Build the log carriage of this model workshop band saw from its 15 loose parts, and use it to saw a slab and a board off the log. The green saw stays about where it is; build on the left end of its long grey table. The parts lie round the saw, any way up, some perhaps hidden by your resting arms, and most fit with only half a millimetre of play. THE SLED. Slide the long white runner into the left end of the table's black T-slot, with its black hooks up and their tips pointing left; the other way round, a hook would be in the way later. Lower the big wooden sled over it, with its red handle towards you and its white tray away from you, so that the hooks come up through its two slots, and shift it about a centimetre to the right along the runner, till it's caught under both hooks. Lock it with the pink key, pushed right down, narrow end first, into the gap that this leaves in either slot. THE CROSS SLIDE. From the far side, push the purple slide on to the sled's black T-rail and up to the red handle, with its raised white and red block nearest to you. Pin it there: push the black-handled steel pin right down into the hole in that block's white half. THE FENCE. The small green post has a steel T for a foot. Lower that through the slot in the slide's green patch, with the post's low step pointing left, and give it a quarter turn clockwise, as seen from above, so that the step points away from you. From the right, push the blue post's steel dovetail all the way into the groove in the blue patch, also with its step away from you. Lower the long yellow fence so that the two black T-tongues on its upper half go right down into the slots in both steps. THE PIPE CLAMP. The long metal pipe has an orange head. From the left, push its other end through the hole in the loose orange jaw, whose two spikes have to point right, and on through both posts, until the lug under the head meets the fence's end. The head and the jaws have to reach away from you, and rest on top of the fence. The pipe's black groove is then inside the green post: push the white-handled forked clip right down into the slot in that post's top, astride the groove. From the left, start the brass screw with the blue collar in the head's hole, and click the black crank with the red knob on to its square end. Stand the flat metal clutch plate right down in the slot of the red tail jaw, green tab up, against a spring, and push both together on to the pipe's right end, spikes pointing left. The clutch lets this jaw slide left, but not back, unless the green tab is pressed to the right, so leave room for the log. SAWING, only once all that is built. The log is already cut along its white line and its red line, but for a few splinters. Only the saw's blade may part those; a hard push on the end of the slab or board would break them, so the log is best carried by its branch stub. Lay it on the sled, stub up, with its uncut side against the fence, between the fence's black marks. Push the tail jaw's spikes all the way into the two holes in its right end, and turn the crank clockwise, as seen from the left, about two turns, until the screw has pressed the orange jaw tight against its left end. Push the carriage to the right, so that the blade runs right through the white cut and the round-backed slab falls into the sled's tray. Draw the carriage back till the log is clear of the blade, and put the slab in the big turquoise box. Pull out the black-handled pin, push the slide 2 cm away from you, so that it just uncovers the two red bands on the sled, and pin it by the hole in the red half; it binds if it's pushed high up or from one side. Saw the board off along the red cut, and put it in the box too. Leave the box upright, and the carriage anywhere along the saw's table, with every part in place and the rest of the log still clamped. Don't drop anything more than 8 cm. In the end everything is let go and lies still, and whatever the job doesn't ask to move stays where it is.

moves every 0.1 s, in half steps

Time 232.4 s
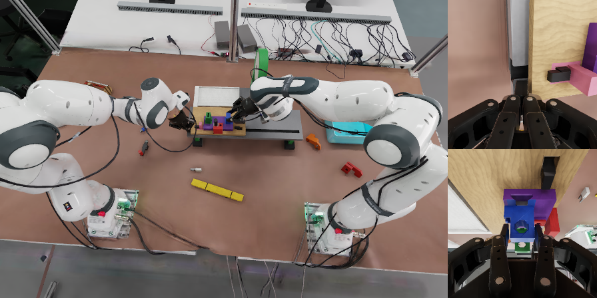C567 R508732391429571501498500400041e612621314 L461747380526596499596474497001e383613310

R502500500500500500507
R518504499
R530506499
R540502498
